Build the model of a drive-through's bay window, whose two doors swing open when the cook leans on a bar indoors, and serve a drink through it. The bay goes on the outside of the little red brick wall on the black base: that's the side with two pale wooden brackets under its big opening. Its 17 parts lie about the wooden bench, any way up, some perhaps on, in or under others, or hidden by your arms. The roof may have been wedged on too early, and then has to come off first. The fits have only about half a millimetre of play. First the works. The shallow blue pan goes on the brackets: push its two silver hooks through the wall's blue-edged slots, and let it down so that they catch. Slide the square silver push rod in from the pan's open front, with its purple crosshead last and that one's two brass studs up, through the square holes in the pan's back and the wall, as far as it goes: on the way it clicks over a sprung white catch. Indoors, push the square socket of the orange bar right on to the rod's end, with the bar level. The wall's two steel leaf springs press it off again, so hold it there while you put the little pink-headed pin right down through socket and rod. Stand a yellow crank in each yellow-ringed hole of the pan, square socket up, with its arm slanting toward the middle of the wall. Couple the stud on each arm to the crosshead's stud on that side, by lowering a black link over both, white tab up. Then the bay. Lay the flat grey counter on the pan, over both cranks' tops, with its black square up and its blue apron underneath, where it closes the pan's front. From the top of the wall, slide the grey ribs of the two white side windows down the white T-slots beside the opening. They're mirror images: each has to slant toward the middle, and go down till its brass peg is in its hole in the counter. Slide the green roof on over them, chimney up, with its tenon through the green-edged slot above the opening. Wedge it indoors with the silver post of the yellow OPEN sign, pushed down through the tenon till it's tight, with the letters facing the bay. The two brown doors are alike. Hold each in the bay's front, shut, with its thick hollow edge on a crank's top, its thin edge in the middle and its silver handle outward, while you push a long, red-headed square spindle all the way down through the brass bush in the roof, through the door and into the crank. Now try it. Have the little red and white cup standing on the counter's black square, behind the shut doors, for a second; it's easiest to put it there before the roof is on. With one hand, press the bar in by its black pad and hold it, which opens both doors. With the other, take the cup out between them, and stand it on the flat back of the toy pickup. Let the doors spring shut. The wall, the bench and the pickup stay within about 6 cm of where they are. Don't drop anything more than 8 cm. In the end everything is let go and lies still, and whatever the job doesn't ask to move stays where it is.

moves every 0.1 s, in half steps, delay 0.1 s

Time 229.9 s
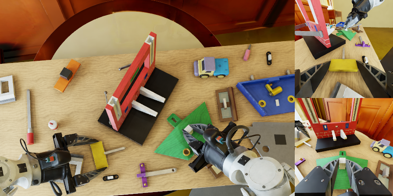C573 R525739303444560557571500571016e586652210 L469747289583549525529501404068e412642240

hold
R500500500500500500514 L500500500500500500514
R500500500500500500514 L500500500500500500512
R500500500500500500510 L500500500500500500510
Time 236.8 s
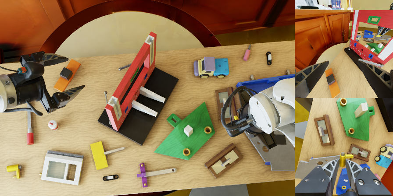C573 R556735302498600508459492591015e606640244 L455720334573553543550500414079e406631249

R400512400498502502490
R401518404498504502490
R399522406498504504490
R422528424
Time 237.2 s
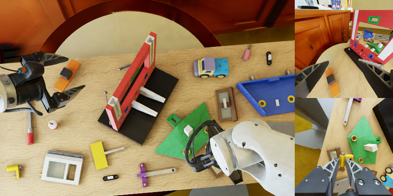C573 R538739284499600508462492592015e600646239 L455720334573553543550500414079e406631249

R438530441498502502490
R468530471
R481528486
R494516498
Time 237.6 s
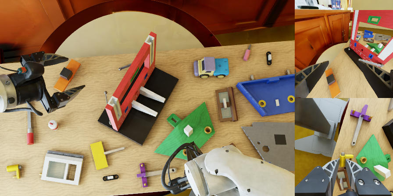C573 R531745276499600507463493592015e595651236 L455720334573553543550500414079e406631249

R496506496
hold
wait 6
R500502502
R500504502
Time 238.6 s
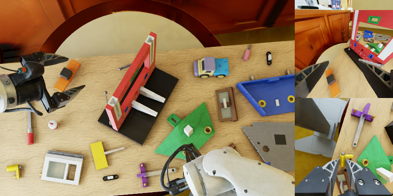C573 R530745276498600507463493592015e594651235 L455720334573553543550500414079e406631249

R500506500
R498508500
R500510500
R500510500
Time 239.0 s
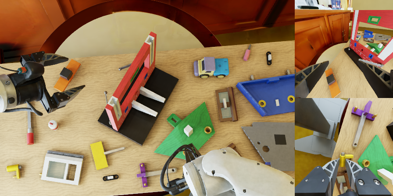C573 R530747276498600508462492592015e593652235 L455720334573553543550500414079e406631249

R500508500
R498506500
R500500500
hold
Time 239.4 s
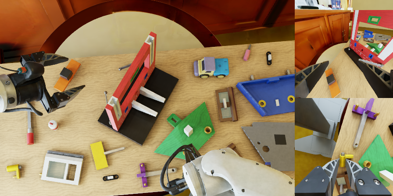C573 R530748276499600508463492592015e593652235 L455720334573553543550500414079e406631249

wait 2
R500498500500500500514
R500498500500500500509
R502498500500500500505
hold
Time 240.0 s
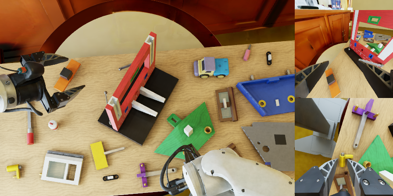C573 R530748276498600507462492592024e593652235 L455720334573553543550500414079e406631249

hold
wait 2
R500490500
R500480500
R508468503502498498500
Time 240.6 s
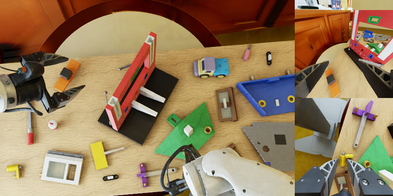C573 R530746276498600507462493592023e594651235 L455720334573553543550500414079e406631249

R514458505
R544464524509488489500
R575470544518478481500
R600480560522470478500
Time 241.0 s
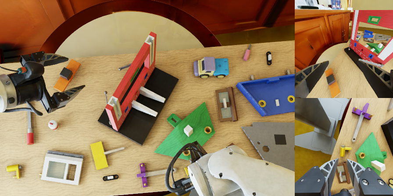C573 R536739278502599512456491589023e599648237 L455720334573553543550500414079e406631249

R613488567522466474500
R619494574524466472500
R616496575524466472500
R619496572524468470500
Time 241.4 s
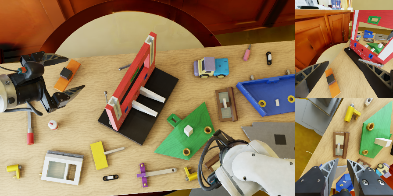C573 R556737292514594530434486574023e608639240 L455720334573553543550500414079e406631249

R617496571524468472500
R615500571522466472500
R619500574522466470500
R609500571522470472500
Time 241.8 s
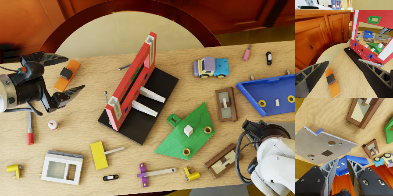C573 R581737309521582553413491549023e614631241 L455720334573553543550500414079e406631249

R601502568520472476500
R578502556516476481500
R565500545513482483500
R534502525507492491500
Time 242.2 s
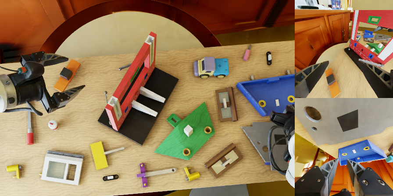C573 R597737321522571567405499532023e615629242 L455720334573553543550500414079e406631249

R511502507
R496500502
hold
hold
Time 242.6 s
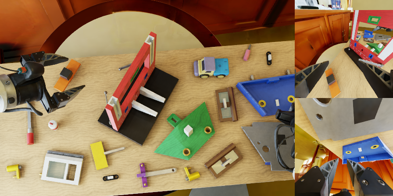C573 R599737321522571567405500531023e615629242 L455720334573553543550500414079e406631249

R501506508
R503514516
R504520522
R504520526
R504518526
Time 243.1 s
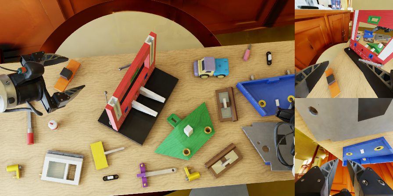C573 R600741325523571567405501531023e613632243 L455720334573553543550500414079e406631249

R502518522
R503514518
R501510514
R499504510
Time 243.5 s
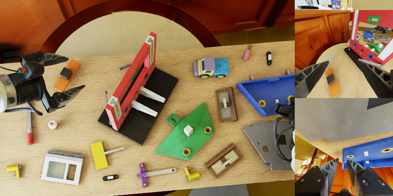C573 R601744328523571567405501532023e610635244 L455720334573553543550500414079e406631249

R498502506
R500500504500500500477
R500498504500500500477
R500498504500500500491
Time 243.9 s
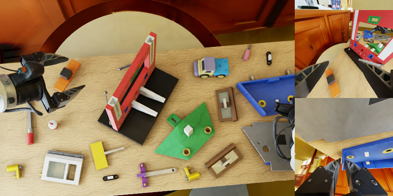C573 R601744328523571567405500532007e610635245 L455720334573553543550500414079e406631249

R500498504
R500498504
hold
R500490504
R500482502
R502474502
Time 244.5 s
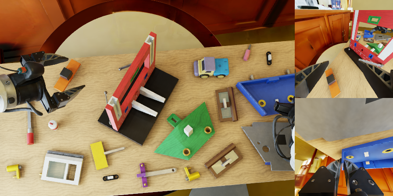C573 R600743328522571567405500532004e611634245 L455720334573553543550500414079e406631249

R504470500
R504472500
R504474500
R504484498
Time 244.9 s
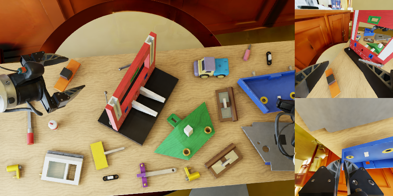C573 R600737328522571567405500532004e613631244 L455720334573553543550500414079e406631249

R504494500
hold
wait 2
R468490499500488504498
R436480497497478510498
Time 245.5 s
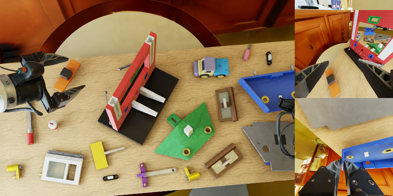C573 R600736328521571567405500530004e614629244 L455720334573553543550500414079e406631249

R404470494495468514498
R392466493495464514498
R382468497497460514498
R376470498499458512498
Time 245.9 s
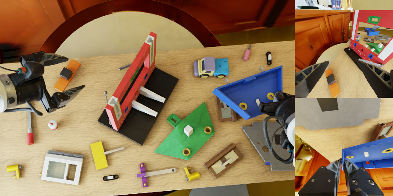C573 R577730327495575566401491504004e616626245 L455720334573553543550500414079e406631249

R374476498502458506498
R370482500504458504498
R361490501506456502498
R361492501508456499498
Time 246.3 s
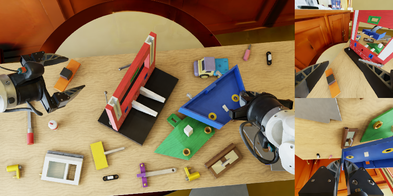C573 R551728326474574562405490472004e613629247 L455720334573553543550500414079e406631249

R363498503511460493498
R367504506513460489498
R387502513510472495498
R410498519508482499498
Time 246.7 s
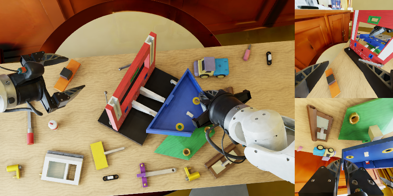C573 R527729326463572559415499448004e606637252 L455720334573553543550500414079e406631249

R438496517504492500498
R457496515
R479496510
R492496505
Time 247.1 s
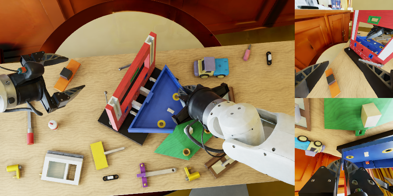C573 R519729329461571558417500445004e601641255 L455720334573553543550500414079e406631249

hold
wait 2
R496498504
R494498504502498500498
R494498504
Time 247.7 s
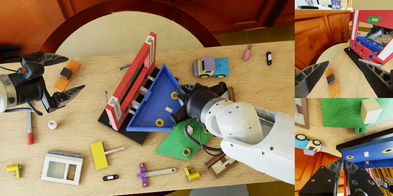C573 R518728330461571559417500445004e600641255 L455720334573553543550500414079e406631249

R492498503
R488500503
R490500503
R490500503
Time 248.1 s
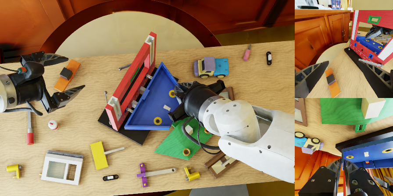C573 R517728330461571559417500444004e599642256 L455720334573553543550500414079e406631249

R488500505
R488498505
R488498505
R487498507
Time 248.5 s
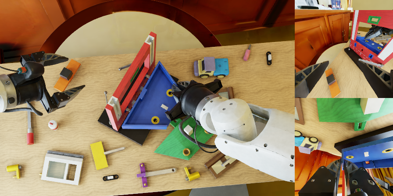C573 R515728331461571559417500444004e598642256 L455720334573553543550500414079e406631249

R487498507
R490498505
R490498505
R490498505
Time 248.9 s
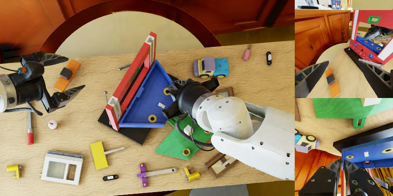C573 R513728332461571559417500444004e597643257 L455720334573553543550500414079e406631249

R490498505
R494498504
R496498502
R500500500
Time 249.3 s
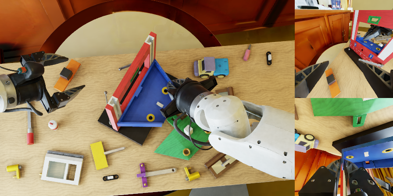C573 R513729332461571559417500444004e596644257 L455720334573553543550500414079e406631249

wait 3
R500502500
R500502498
R498504498
R498506498
R498508498
